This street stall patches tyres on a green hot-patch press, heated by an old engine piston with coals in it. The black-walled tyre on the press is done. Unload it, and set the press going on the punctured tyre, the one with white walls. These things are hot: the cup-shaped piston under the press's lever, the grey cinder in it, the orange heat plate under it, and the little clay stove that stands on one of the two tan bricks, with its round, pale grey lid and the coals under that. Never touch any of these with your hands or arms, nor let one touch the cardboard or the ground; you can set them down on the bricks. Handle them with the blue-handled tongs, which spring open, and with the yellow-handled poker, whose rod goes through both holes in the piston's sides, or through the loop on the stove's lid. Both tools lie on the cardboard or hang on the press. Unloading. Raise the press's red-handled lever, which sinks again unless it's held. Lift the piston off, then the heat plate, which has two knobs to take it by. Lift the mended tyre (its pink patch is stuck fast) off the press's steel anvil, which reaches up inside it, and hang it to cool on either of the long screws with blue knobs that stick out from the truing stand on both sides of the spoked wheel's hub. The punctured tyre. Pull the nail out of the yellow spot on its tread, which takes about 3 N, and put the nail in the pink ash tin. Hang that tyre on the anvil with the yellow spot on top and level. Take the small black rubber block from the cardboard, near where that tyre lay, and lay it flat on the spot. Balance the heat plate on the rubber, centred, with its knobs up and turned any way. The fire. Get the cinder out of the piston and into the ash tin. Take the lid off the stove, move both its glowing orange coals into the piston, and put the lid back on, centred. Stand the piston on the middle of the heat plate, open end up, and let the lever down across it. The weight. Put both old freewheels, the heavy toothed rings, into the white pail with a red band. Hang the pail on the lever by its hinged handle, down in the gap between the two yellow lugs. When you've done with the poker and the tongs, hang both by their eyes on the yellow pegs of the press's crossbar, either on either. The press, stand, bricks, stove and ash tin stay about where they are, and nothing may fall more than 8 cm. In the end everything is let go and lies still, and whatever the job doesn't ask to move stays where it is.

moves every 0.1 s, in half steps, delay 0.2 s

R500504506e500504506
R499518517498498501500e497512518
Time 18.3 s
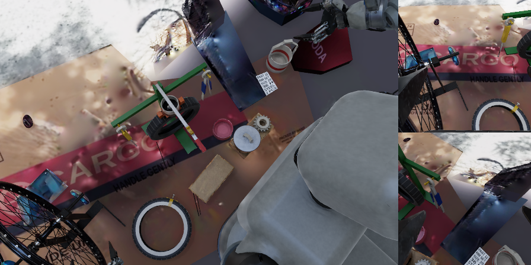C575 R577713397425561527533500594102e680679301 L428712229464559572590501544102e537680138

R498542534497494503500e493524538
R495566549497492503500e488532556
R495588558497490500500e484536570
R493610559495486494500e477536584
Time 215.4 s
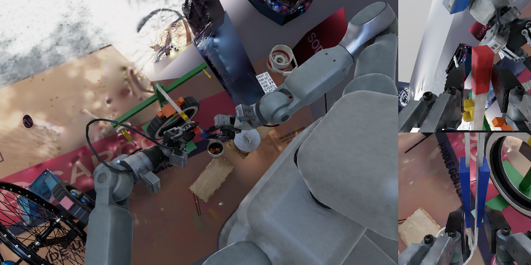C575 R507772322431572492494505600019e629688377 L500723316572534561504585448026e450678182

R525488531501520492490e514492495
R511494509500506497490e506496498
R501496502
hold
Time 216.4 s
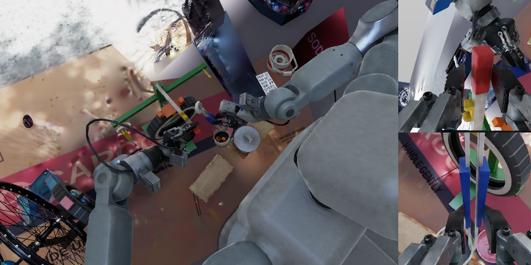C575 R512768334437577508517504598019e631685376 L500723316572534561504585448026e450678182

R405376541509520516490e416512526
R417372536511518512490e409504527
R433380521509514511490e412496524
R452400512509510508490e428490518
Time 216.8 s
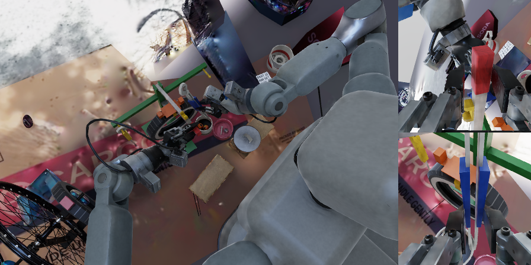C575 R496749343434572522532501595019e618688381 L500723316572534561504585448026e450678182

R473436505507504505490e454490511
R487468501e484494503
R497490503
R497496500
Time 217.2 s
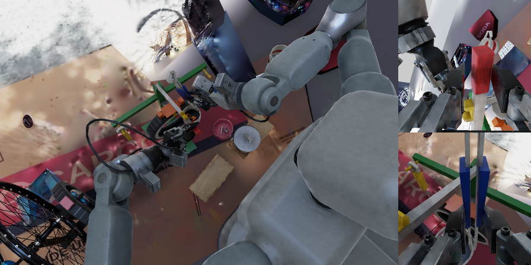C575 R488733345433569529538498592019e605687384 L500723316572534561504585448026e450678182

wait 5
R473500505e482520495
R425504515497500500490e450558483
R415508518494500500490e445566477
R455506515e473536484
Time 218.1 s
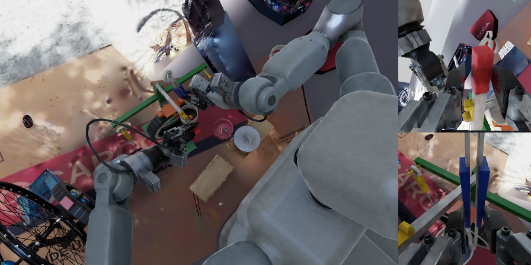C575 R483732345433568528537498593019e603689383 L500723316572534561504585448026e450678182

R490506506
R500504500
hold
hold
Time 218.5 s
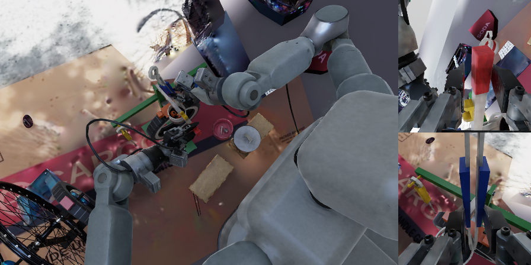C575 R475733347433569527537500593019e597695381 L500723316572534561504585448026e450678182

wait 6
R485506516e492480509
R457514551e486440526
R451512569e485428529
R473502548e492458515
R496500520
hold
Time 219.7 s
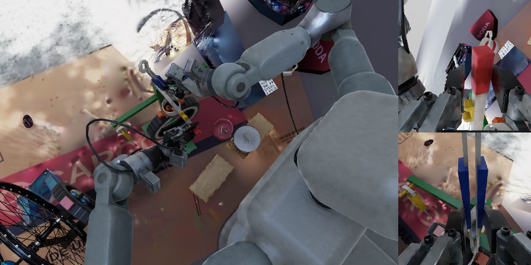C575 R468735355433569527537500593019e595688384 L500723316572534561504585448026e450678182

hold
hold
hold
hold
hold
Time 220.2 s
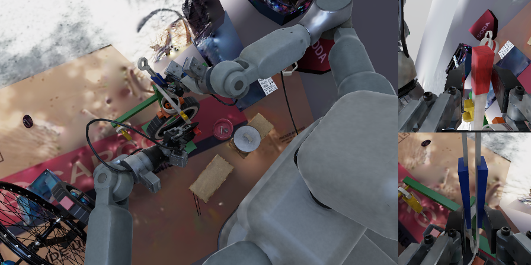C575 R468735356433569527537499593019e595687385 L500723316572534561504585448026e450678182

hold
R502498499501506502490
R503498497501510504490
R505502488501514507490
R508506488502518509490
R505512485501510504490e482506497
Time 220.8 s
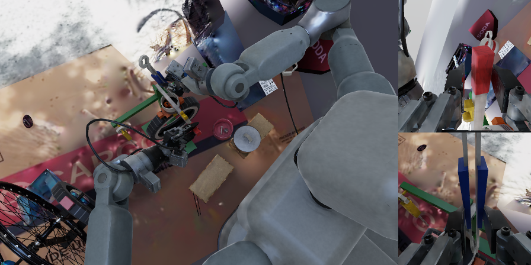C575 R468734357433567532543500590019e594687384 L500723316572534561504585448026e450678182

R504518489e491496502
R502508499502500499514
R498502501500500500507
hold
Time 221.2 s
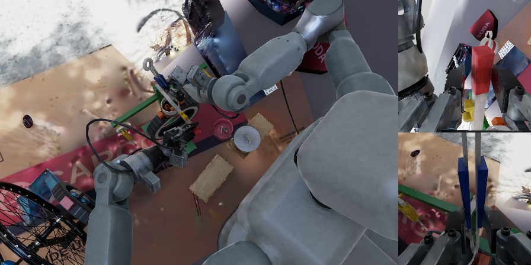C575 R470737355434565537549500587020e591689384 L500723316572534561504585448026e450678182

hold
hold
hold
R499490498
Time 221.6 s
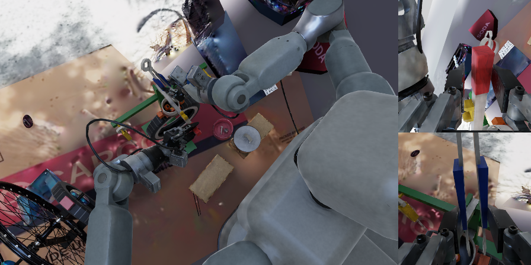C575 R470737356433565537549500587028e591689384 L500723316572534561504585448026e450678182

R499480498
R503462500
R508450501
R535442507
R559442512e556450515
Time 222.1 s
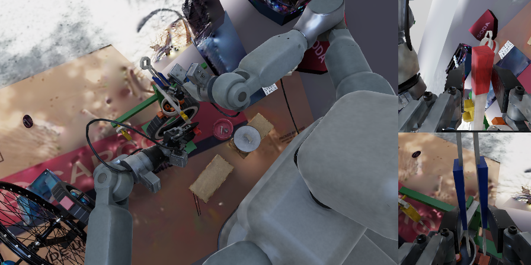C575 R470732355434565536549501587028e592687384 L500723316572534561504585448026e450678182

R541464507e538462510
R511484501
hold
hold
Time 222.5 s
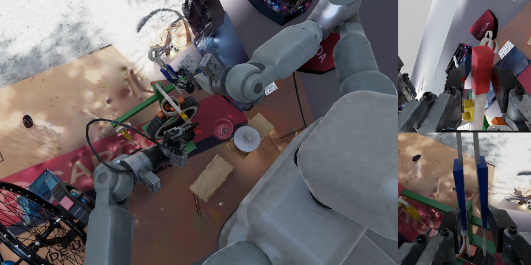C575 R477723357433565537549501587028e598681386 L500723316572534561504585448026e450678182

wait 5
L503516495507500505500
L506534489511500509500
L513554481516500512500
L514562480523500514500
L514552480516500510500
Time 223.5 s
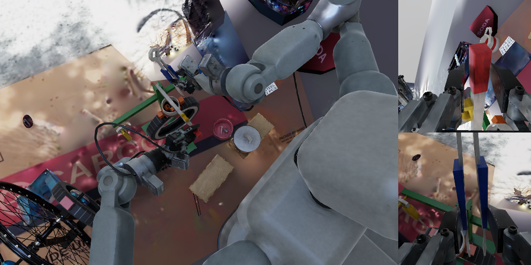C575 R478723357433565537549501587028e598681386 L500728315570534563499589454026e451680180

L510554484516498510500
L505564488522498516500
L505558485515498511500e503506497
L501552492514498509505e498504504
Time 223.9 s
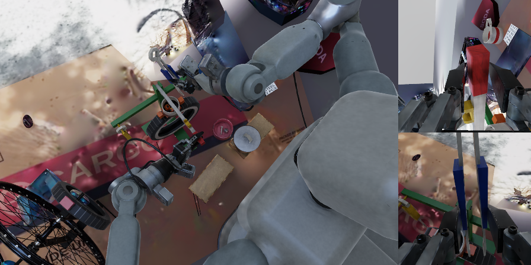C575 R478723357433565537549501587028e598681386 L503739312567530568489595469026e454683177

L499558493516500512505
L499552493514500509516
L498540491508498506513
L478510474503498503516
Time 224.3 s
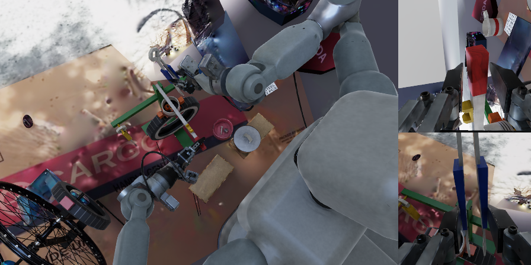C575 R478723357433565537549501587028e598681386 L504749310564526572481596482031e455685176

L462488454498500501510
L448480447498500501506e502444469
L444452448e508434464
L442436439
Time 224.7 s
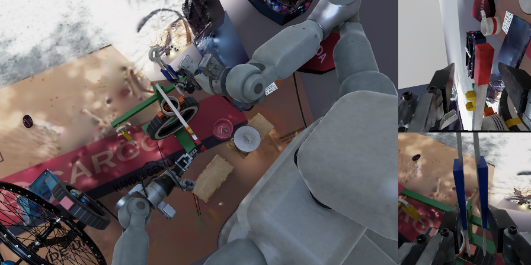C575 R478723357433565537549501587028e598681386 L500750304564525573480597484049e457682173

L442424439
L443420441
L443420441
L444422440507492508500
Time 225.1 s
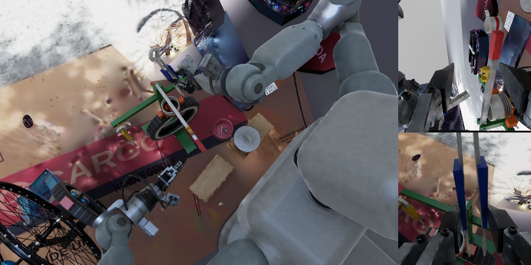C575 R478723357433565537549501587028e598681386 L489736291564525573480597484049e461668164

L470458463501494504500
L489488488496500501500
L502500499493508495500e474468525
L497500500493508495500e476470524
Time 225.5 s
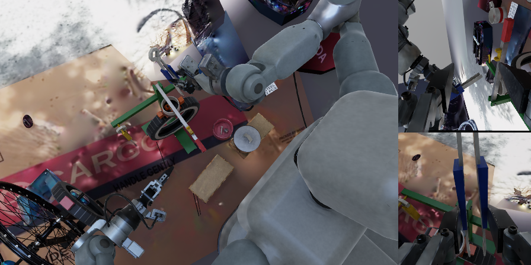C575 R478723357433565537549501587028e598681386 L480724282560525576478596486049e468657157

L500502500495508497500e477476523
L500504503495506497500e482486519
L503504503497506497500e486494512
L501504502
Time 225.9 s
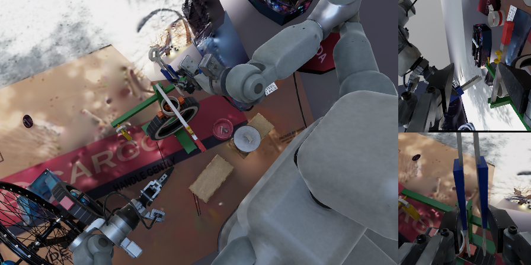C575 R478723357433565537549501587028e598681386 L480724282562526574478596484049e466654158

L499506498e505504496
L496504498e509504492
L496502498e509504492
L497502500e509504492
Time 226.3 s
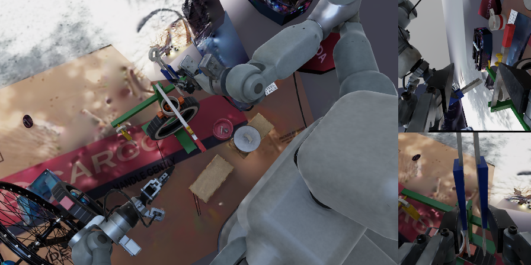C575 R478723357433565537549501587028e598681386 L481724283564525573479597485049e463653161

Le509504492
L496502498e509504492
L496502498e509504492
L497502500e509504492
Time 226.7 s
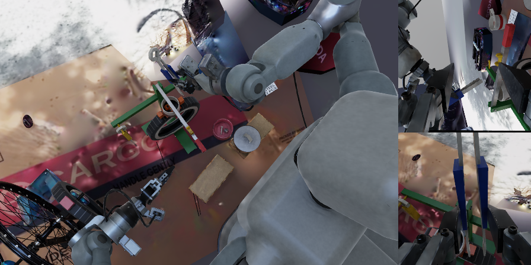C575 R478723357433565537549501587028e598681386 L480724283564525573479597485049e463653161

Le511504491
L499502498e511504491
L497502497e511504491
L496504498e509504492
L497502500e509504492
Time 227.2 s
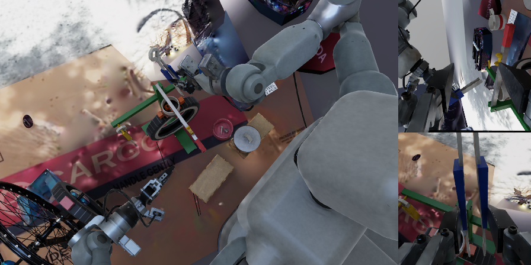C575 R478723357433565537549501587028e598681386 L480724283564525573479597484049e463653161

Le511504491
Le511504491
Le511504491
R504508505e504502499 Le498488504
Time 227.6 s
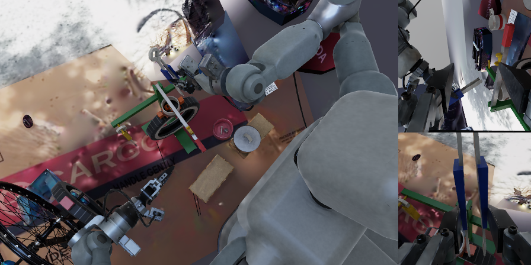C575 R478723357433565537549501587028e598681386 L480724283564525573479597485049e463652161

R518532514500506500500e519508497 Le498488504
R537564527502512499500e534516494
R559594531499514496500e549522489
R577614531500514494500e566522485
R597626526500514494500e574522481
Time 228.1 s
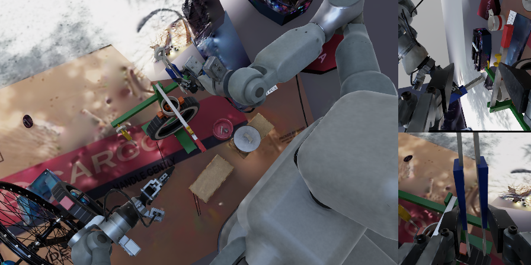C575 R482731361435564541554500584028e603683385 L480724282564526572479596484049e463651161

R614634512500512494500e581516477
R628630500502510493500e581510474
R636622479499506493500e580502473
R635606466498502494500e577492472
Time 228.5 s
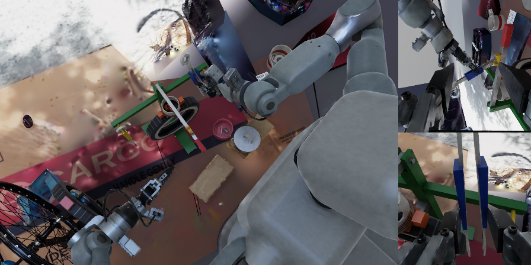C575 R501753367440563549562497579028e618686382 L480724282564526573479596484049e463651161

R630588458496498493500e568484475
R619570451496496493500e558480478
R600550453496496495500e547482480
R577536457495496497500e535484485
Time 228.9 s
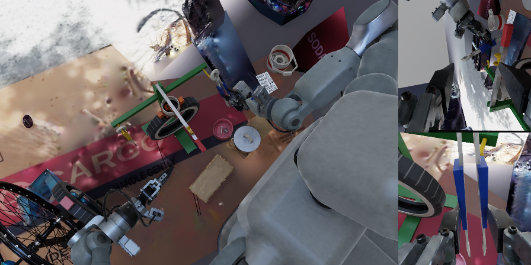C575 R526772362442564550562496578028e632684377 L480724282564526573479596484049e463651161

R547520472e522488492
R521510487e507496496
R505502496
hold
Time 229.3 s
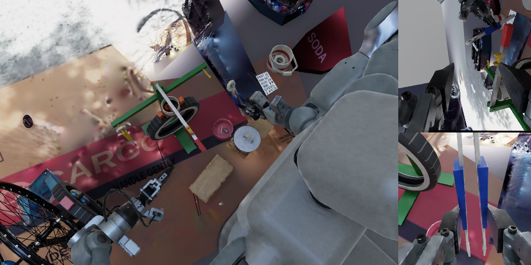C575 R539778355442566548561496579028e638682374 L480724282564526573479596484049e463651161

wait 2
R494506505501500502500e496508501
R473522521507502505500e482532500
R448542543515506511500e460568497
R429556559517514517500e445594489
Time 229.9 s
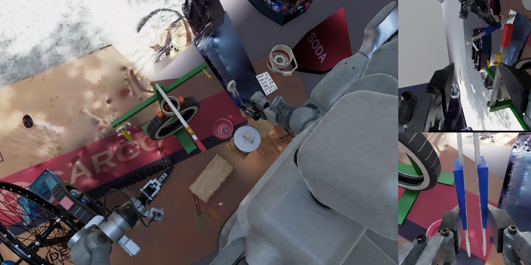C575 R538779356442565548561496579028e637684374 L480724282564526573479596484049e463651161

R422568563517520517500e439610476
R422568560516524518500e436616460
R434566552512528516500e440610449
R455562542509530513500e448596444
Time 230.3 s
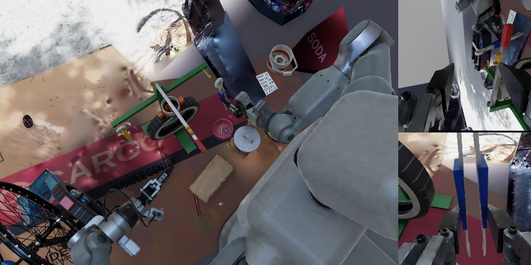C575 R523789366440552561569496572028e627702371 L480724282564526573479596484049e463651161

R473552529508526509500e461576446
R489536518503516503500e478546463
R499518508500508500500e492518485
R501506504
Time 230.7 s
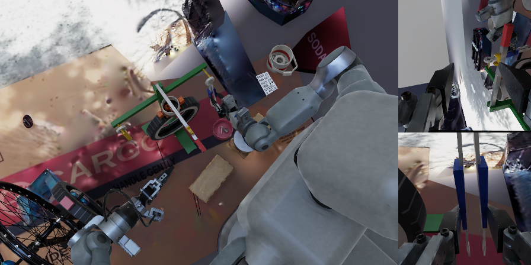C575 R513799372447543573581499559028e617719361 L480724282564526573479596484049e463651161

hold
hold
hold
hold
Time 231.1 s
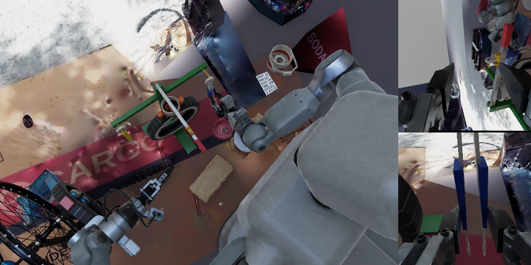C575 R513801373449543575582499557028e616721360 L480724282564526573479596484049e463651161

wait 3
R500504506
R499506511497500500500
R495508518496500498500
R492506528496500498500e514496498
R485500534e513500497
R488500535
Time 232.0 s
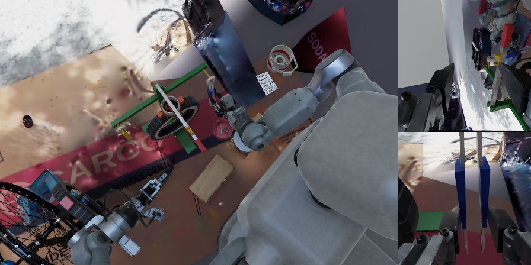C575 R513803375450546573582500557028e616721360 L480724282564526573479596484049e463651161

R493500519
R490500516
R486500518
R486500520
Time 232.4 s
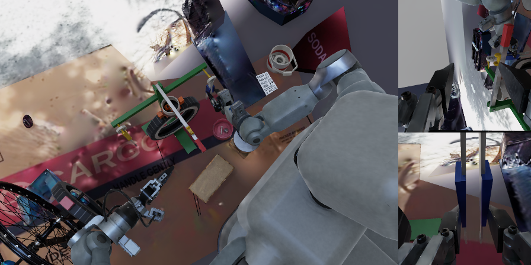C575 R511803380450546573583500556028e617721360 L480724282564526573479596484049e463651161

R486500515
R491498511
R492500507
R492502507
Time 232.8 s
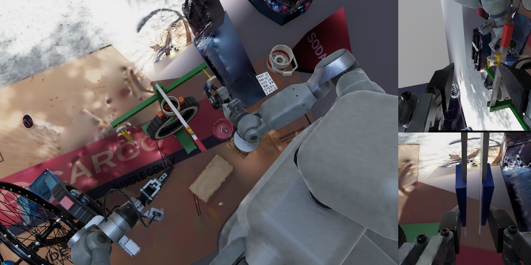C575 R509804383450546573583500556028e616721360 L480724282564526573479596484049e463651161

R492504507
R491504508
R491506508
R494502505
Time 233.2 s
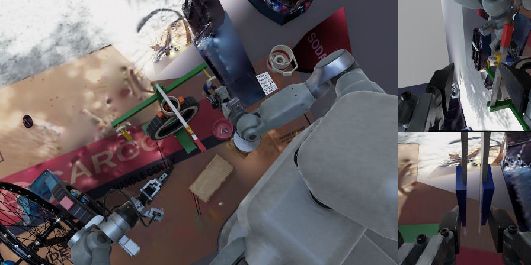C575 R508805383450546573583500556028e615721360 L480724282564526573479596484049e463651161

R495498504
R496496501
R496496501
R496496501
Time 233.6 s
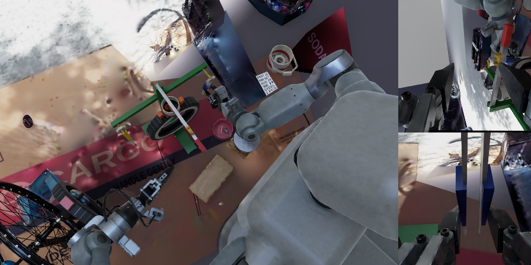C575 R508806384450546573583500556028e615721360 L480724282564526573479596484049e463651161

R496496501
R496496501
R497498503
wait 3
R503500497499498498500
